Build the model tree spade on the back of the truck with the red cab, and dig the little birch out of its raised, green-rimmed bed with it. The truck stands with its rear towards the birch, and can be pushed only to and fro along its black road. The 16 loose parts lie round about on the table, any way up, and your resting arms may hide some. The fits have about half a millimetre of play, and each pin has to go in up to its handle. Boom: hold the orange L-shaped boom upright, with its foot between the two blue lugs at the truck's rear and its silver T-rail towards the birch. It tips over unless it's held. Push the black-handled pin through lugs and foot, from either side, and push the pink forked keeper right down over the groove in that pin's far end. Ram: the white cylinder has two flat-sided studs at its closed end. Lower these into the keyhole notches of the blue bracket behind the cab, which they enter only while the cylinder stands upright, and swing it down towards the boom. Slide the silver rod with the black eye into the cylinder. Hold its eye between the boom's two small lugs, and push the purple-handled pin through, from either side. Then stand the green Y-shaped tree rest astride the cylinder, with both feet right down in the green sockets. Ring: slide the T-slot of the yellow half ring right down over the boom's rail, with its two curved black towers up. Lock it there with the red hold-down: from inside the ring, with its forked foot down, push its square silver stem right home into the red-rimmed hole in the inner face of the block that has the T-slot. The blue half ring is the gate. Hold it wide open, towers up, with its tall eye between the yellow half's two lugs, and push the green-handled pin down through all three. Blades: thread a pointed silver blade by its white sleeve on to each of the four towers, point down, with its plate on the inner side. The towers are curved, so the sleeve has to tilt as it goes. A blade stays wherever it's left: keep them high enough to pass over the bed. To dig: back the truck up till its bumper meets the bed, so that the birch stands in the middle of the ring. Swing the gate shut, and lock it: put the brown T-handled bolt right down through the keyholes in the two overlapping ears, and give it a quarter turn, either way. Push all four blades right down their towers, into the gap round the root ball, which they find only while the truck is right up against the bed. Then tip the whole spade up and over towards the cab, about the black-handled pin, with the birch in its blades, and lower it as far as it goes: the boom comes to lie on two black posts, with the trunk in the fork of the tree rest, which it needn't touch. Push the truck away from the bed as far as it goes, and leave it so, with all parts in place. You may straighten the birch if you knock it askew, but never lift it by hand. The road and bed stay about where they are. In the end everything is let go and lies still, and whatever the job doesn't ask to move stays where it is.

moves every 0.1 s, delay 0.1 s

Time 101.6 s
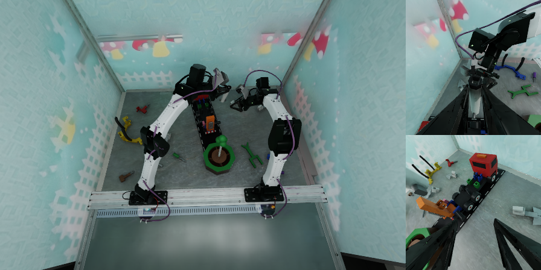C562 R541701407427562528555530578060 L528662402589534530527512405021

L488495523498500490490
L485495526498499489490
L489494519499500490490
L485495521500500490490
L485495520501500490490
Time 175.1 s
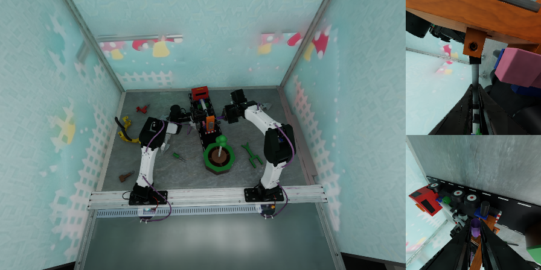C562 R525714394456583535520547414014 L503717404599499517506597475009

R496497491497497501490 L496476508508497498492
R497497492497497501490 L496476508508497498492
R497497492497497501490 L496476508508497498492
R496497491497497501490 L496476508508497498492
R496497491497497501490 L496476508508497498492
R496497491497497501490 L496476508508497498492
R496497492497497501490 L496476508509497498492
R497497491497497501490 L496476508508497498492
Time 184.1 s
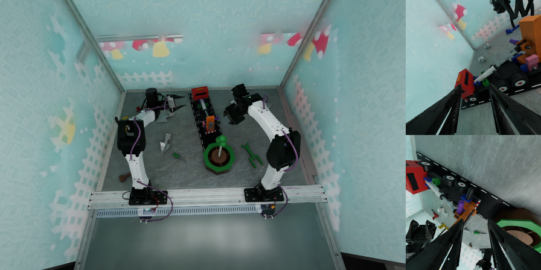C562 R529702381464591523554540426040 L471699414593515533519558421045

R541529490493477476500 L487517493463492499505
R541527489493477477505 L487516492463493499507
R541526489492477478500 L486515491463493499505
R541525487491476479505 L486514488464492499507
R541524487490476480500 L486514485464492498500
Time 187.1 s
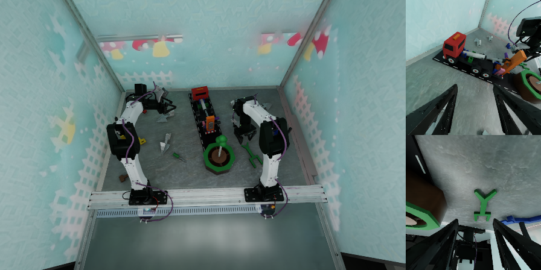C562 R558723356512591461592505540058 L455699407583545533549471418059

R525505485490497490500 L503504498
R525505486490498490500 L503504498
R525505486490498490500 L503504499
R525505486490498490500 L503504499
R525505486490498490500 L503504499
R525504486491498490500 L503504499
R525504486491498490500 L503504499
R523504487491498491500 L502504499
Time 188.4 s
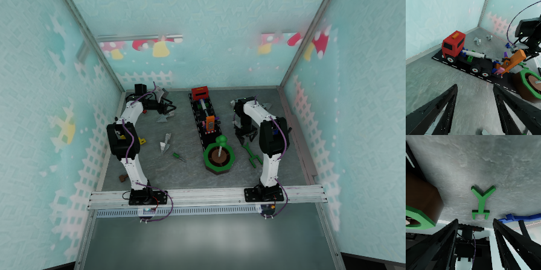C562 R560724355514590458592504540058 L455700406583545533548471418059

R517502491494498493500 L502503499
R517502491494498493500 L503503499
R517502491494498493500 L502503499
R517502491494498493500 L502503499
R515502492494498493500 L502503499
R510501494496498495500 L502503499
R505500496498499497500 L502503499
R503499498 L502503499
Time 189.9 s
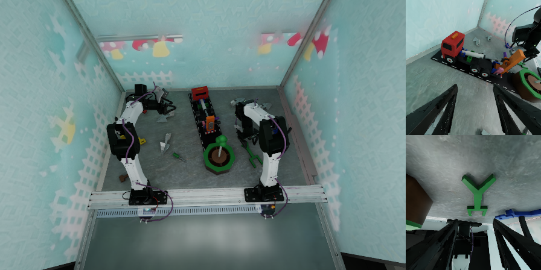C562 R565727350521584450591501541055 L455700406584545532548471417059

R504521504505499500489 L500503500
R503519505506499501500 L500503500
R502516506506499501500 L500503500
R501513505505500501500 L500503500
R501511505505500501500 L501503500
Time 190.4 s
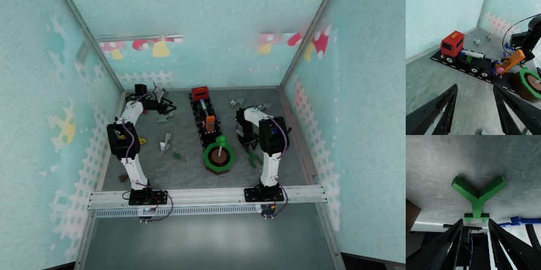C562 R567734347521584450591501541042 L455700406584544532547470417059

R501510505505500501500 L500503500
R501511503504499500500 L500503500
R501510503504499500500 L500503500
R501510503505499500500 L500503500
R500508504504500501500 L500503500
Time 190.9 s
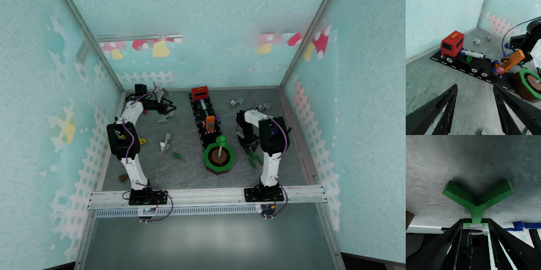C562 R568737346521584450591501541042 L455700406584544532547470417059

R500506505504500501500 L500503500
R499503507505500501500 L500503500
R499502507504500501500 L500503500
R499501506504500501500 L500503500
R499501506504500500500 L500502500
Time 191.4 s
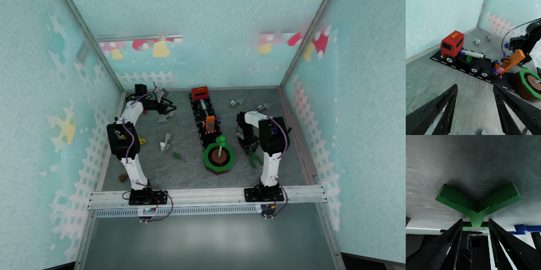C562 R568739345521584451591501541042 L455700406584544532547470417059

R499501506504500500500 L500502500
R499501506504500500500 L500502500
R499501506504500500500 L500502500
R499501506504500500500 L500502500
R499500505503500500500 L500502500
R499499504
R499499503
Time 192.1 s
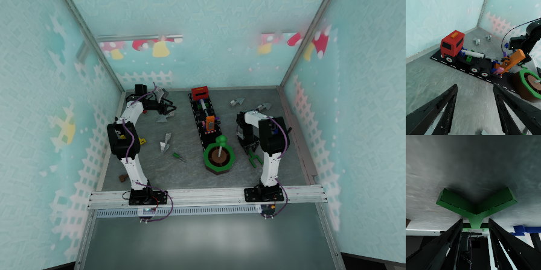C562 R568739346521585452591500541042 L455700406584544532547470417059

R499499503
R499499503
R499499503
R499499503
R499499503
R499499503
R499499503
R499499503
R499499503
R499499503
R499499503
R499499502
R499499501
hold
R499499500500500501460
R499499500500500501460
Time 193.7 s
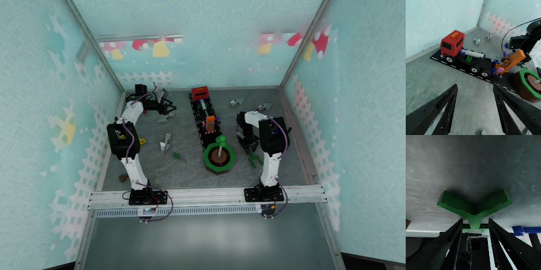C562 R568739347521586453591500541034 L455700406584544532547470417059

R499499499500500500475
R499499499500500500486
R499499499500500500486
R500499499500500500486
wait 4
R499488501
R498476503500500501490
R493465519505501502490
R489456533509502503490
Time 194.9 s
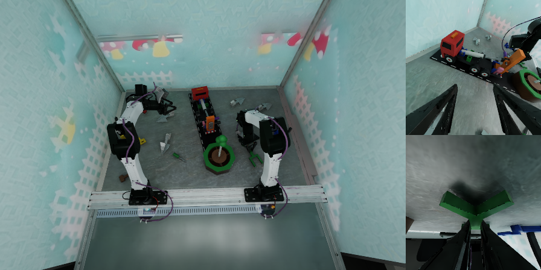C562 R568737349521587456591499541015 L455700406584544532547470417059

R484454543512503504490
R481456545513504505490
R478459543512504507490
R475463542512503508490
R472467542512503510490
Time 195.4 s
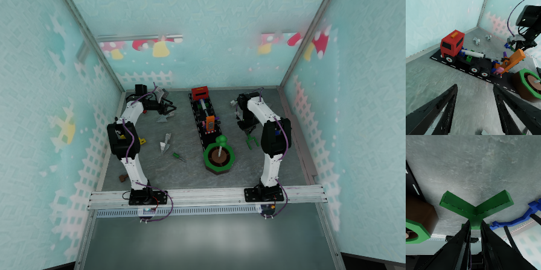C562 R562719371514597481592494538015 L455700406584545532547470417059

R469471541512502511490
R467471541513501512490
R466471541515501512490
R464471539516500513490
R462473539516499513490
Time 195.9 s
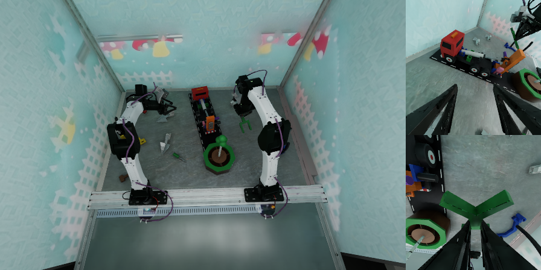C562 R553704387503600504593495536015 L455700406584545532547470417059

R459474540518498513490
R456475544520498513490
R456479542519498513490
R456480542520498512490
R461485539518498511490
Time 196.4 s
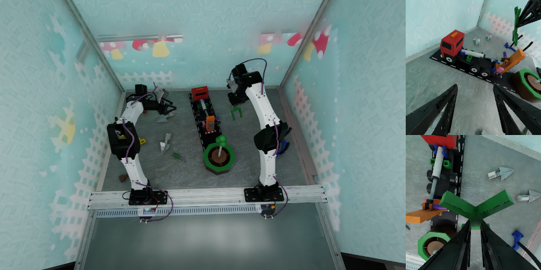C562 R540689401490595530593498537015 L455700406584545532547470417059

R460488538518499510490
R457487541520499510490
R458487541520499510490
R455488542521500509490
R455491543521502509490
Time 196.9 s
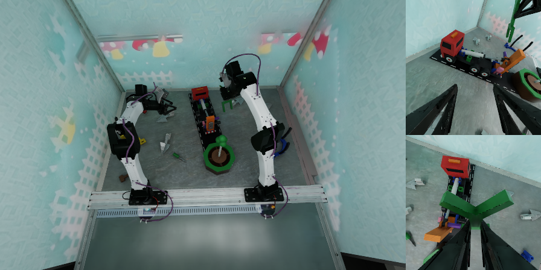C562 R529684408482587545592499538015 L455700406584545532547470417059

R458495542520503508490
R455501541521504508490
R453506540521506508490
R458507537520506508490
R457505534521507509490
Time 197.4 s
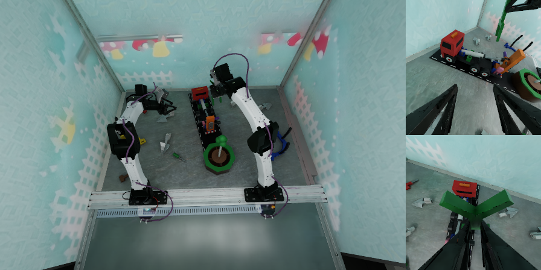C562 R514683418477574563593498536015 L455700406584545532547470417059

R460506532522508510490
R468506528519508509490
R473507523517507509490
R478502520516506509490
R483505518514506509490
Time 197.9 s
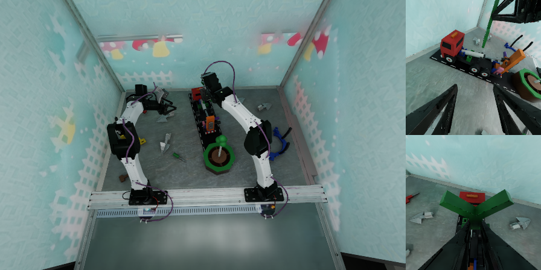C562 R502689423478563575595498530015 L455700406584544532547470417059

R486502515512505507490
R488497513511504507490
R489495511510502506490
R491500509509502506490
R492502507508501505490
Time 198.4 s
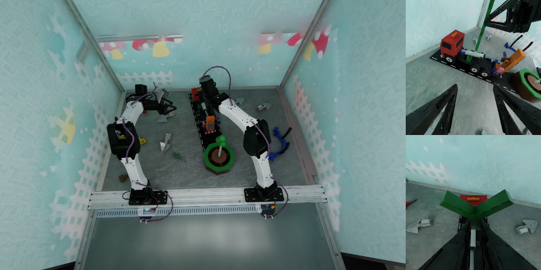C562 R500693425479557579597499526015 L455700406584544532547470417059

R492498507508501505490
R491493506508501505490
R492489507508501505490
R492489506507501505490
R493490505507500505490
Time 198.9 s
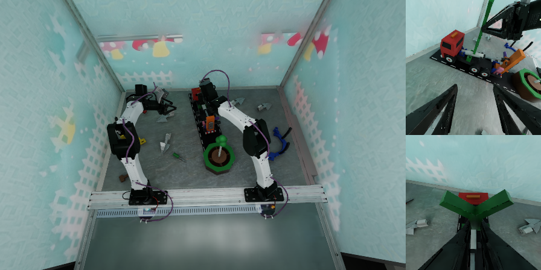C562 R499697425480556580597499525015 L455700406584544532547470417059

R494490505506500504490
R494490505506500504490
R494486505506500504490
R493486505506500504490
R493486505506500504490
R493486505506500504490
R494486506506500504490
R493486505506500504490
R494486505506500504490
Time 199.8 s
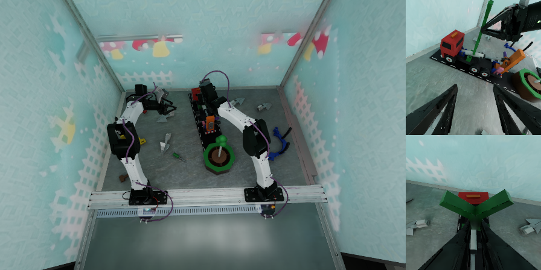C562 R499698425480556581597499525015 L455700406584544532547470417059

R494487505506500504490
R495488505505500504490
R495488504505500504490
R495489504505500503490
R496489504505500503490
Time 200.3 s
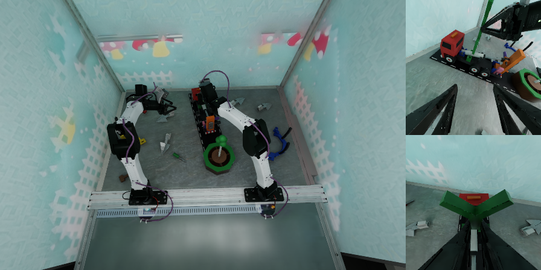C562 R499697425479555581597500524015 L455700406584544532547470417059

R496489504505500503490
R496490504505500503490
R496490504504500503490
R496490503504500503490
R496491503504500503490
R496490503504500503490
R496491503504500503490
R496491503504500503490
R496491503504500503490
R496491503504500503490
R496491503504500503490
R496492503504500502490
R497493502503500502490
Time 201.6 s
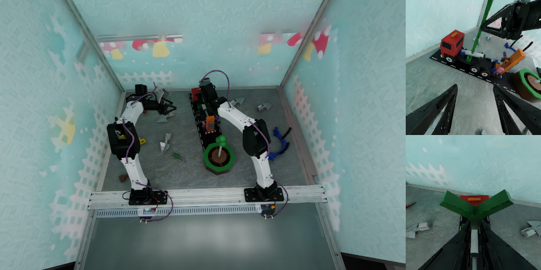C562 R498696426479553582597501524015 L455700406584544532547470417059

R499496501
R500498501
hold
hold
hold
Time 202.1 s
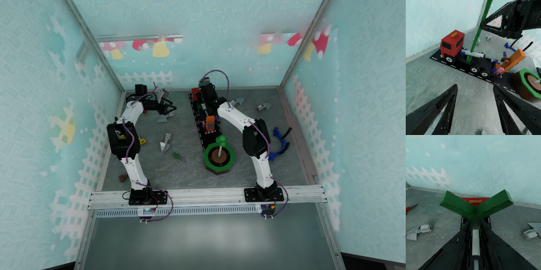C562 R498695426478551583597502524015 L455700406584544532547470417059

R500502500
R500505500
R500509500
R500510500
R500506501
R499506501
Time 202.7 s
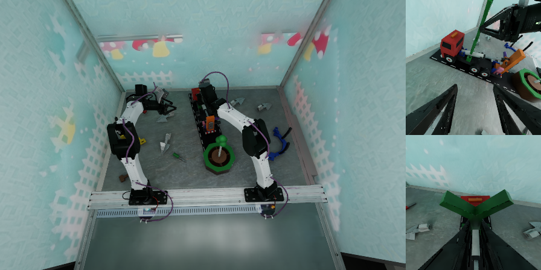C562 R498697426478551583597502524015 L455700406584544532547470417059

R499506501
R500507501
R500509500499500499490
R499509501
R499509501
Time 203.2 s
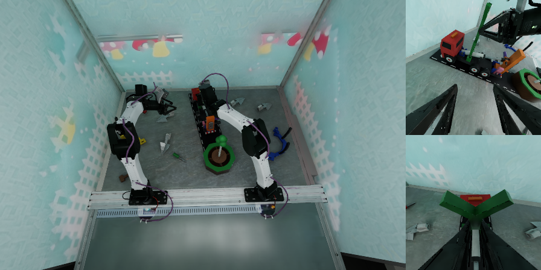C562 R498699426478551583597502524015 L455700406584544532547470417059

R499508501
R499509501
R499509501
R500509500
R500509500
R499509500
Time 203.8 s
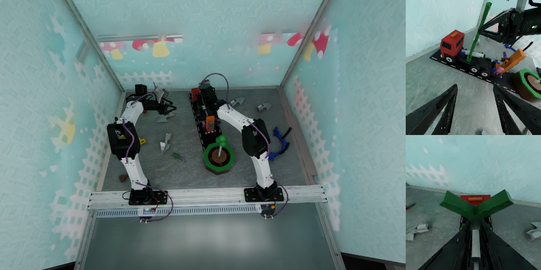C562 R498699426478550584597502524015 L455700406584544532547470417059

R499508501
R499508501
R499507501
R499508501
R499508501
R499508501
R499507501
R499507501
R499507501
R499507501
R499507501
R499507501
R499507501
R499507501
R499507501
R499507501
R499507501
R499505500
hold
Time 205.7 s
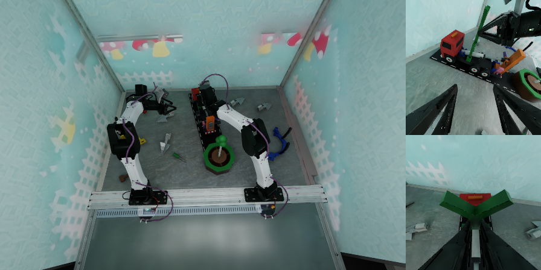C562 R498701426478551583597502524015 L455700406584544532547470417060

hold
R500498500
R501498500
R501501501
R501504501
R500505501
R501508501
R501513500
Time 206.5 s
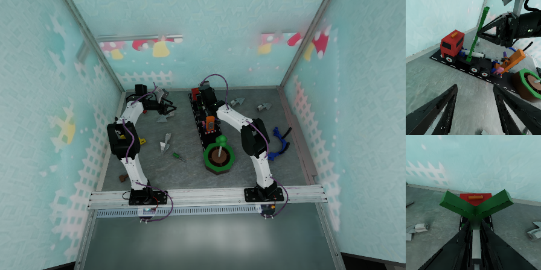C562 R497701427478551583597502524015 L455700406584544532547470417060

R502514500
R502513499
R502509499
R502507499
R502507499
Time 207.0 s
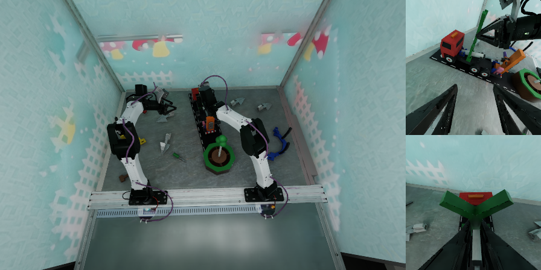C562 R497703427478551583597502524015 L455700406584544532547470417060

R502507499
R502507499
R501507499
R500507498
R500507497497499499490
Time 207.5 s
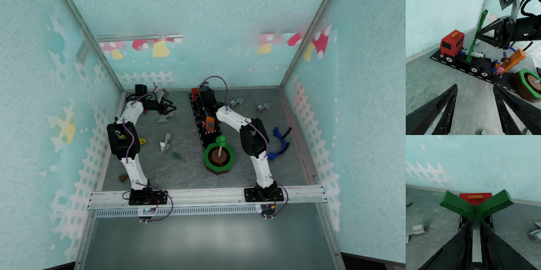C562 R497703427479549585597502524015 L455700406584544532547470417060

R500507497497499499490
R500507497497499499490
R500507497497499499490
R500507497497499499490
R500507497497499499490
R501507498
R501506498
R500506497
R500507497
R500507497
R501507498
R501507498
R501507498
R500506497
R500507497
R500506497
R502507496
R505509494
R505509493
R505509493497499499490
R504509494496499498490
R504509494496499498490
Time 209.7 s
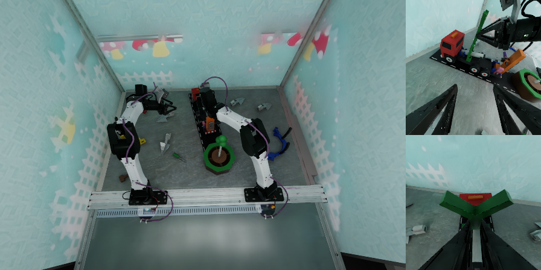C562 R497703427478547585597502524015 L455700406584544532547470417060

R504509494496499498490
R504509494496499498490
R504509494496499497490
R504509494495499497490
R504509494495499497490
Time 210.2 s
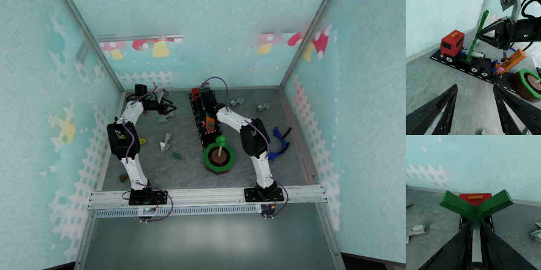C562 R497703427478547585597502524015 L455700406584544532547470417060

R504509494495499497490
R504509494495499497490
R504509494495499497490
R504509494495499497490
R504509495495499497490
R504509495496500498490
R504508496496500498490
R504508497496500498490
R504508497497500498490
R503507497
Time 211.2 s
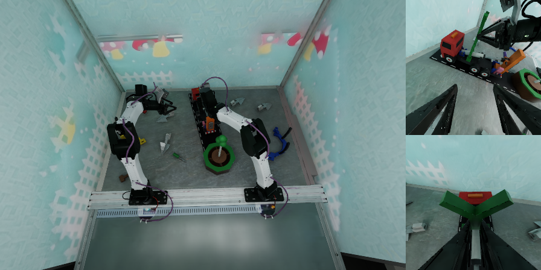C562 R498703426478549584597501524015 L455700406584544532547470417060

R502505498
R502505498
R501504498
R501503498
R501503498
R501503498
R501503498
R500502499498501498490
R499501501497502498490
R498500502497502498490
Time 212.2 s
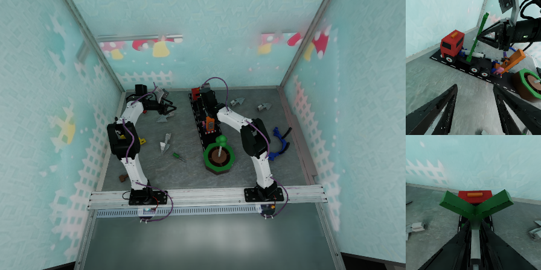C562 R498704426478549584597502524015 L455700406584544532547470417060

R498498503498503498490
R499499502499502498490
R500499502
R500499502
R500499502
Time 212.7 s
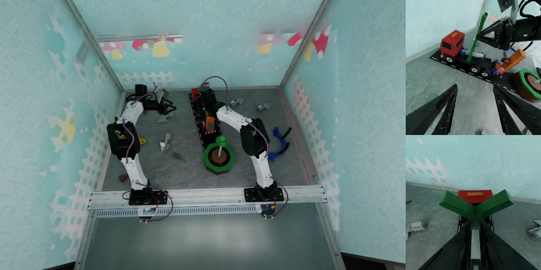C562 R498704426479552583597501524015 L455700406584544532547470417060

R500503502
R500507503
R500511502
R500515502
R501520500498502498490
R502525499496502497490
R503528497495502496490
R503529496494502495490
R504528496494502495490
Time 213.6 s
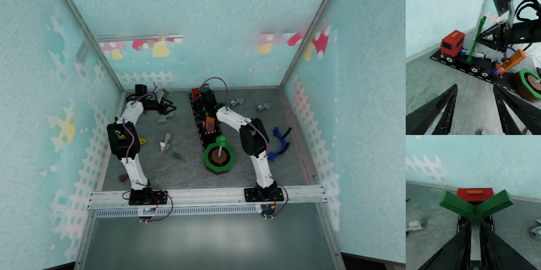C562 R498706426479552583597501524015 L455700406584544532547470417060

R504529495493502495490
R504529494493502495490
R505530493493502495490
R505532493492501494490
R505534492491501494490
R506537491491501493490
R506537491491502493490
R506537491491502493490
R506537491491502493490
R506537491491501493490
R506537491491501493490
R506537491491501493490
R506537491491501493490
R506537491491502493490
R506528495493502495490
R506520499496503497490
R505510503499503499490
R503500507503504501490
R501490510506504504490
R501481513508504505490
R500478518510504506490
R499473522511505507490
R497474528511505507490
R496474534511504507490
